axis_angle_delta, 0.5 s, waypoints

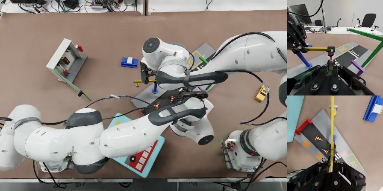R 324 -92 172, 2 -26 -97, 100 9 0, 9. L 280 -209 145, 86 7 -50, 8 -100 0, 11. Camera -80 21 1045, 34 1 -94, 0 -100 -1

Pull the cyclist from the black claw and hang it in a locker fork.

right position: 0.3 0.1 0.0; rotation: 0.27 -0.24 -0.93 0.3; gripper: 0.0
left position: 0.1 -0.2 -0.1; rotation: -0.97 -0.01 0.24 0.1; gripper: 0.0
